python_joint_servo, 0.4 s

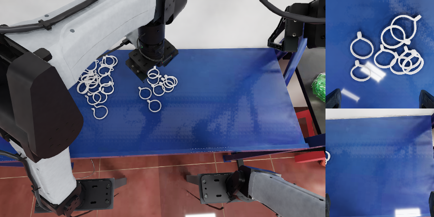R joints -13 77 97 -84 -6 -10, 271 -277 304, 45 0 -89, -2 -100 -1, 98. L joints -35 119 108 -79 0 -75, 329 1 119, 0 0 -100, 64 -77 0, 80. Camera 51 -1 556, 34 -5 -94, -4 -100 3
right.servo_j([-0.230, 1.337, 1.697, -1.472, -0.101, -0.183])
right.gripper.move(0.098)
left.servo_j([-0.605, 2.085, 1.882, -1.371, 0.003, -1.301])
left.gripper.move(0.080)

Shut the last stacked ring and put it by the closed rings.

finish()
